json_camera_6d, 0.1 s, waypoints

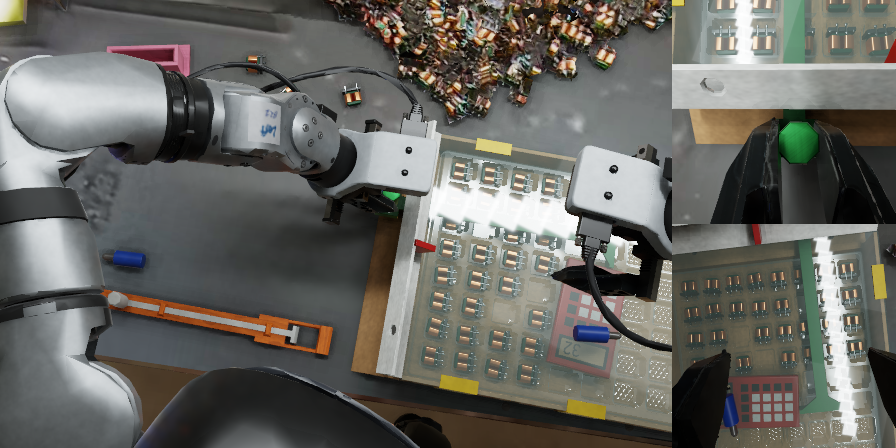R 202 4 597, -48 8 88, 28 -93 23, 79. L 56 -28 700, 57 26 78, -18 96 -20, 18. Camera 724, 0 -23 -97
{"right": {"position": [0.202, 0.004, 0.597], "rotation": [-0.834, -0.355, -0.422, 0.278, -0.931, 0.235], "gripper": 0.079}, "left": {"position": [0.056, -0.028, 0.700], "rotation": [0.799, 0.027, -0.601, -0.180, 0.964, -0.196], "gripper": 0.018}}

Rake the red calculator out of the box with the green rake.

{"right": {"position": [0.202, 0.004, 0.597], "rotation": [-0.830, -0.362, -0.423, 0.288, -0.930, 0.230], "gripper": 0.080}, "left": {"position": [0.055, -0.021, 0.699], "rotation": [0.796, 0.023, -0.604, -0.187, 0.960, -0.209], "gripper": 0.000}}
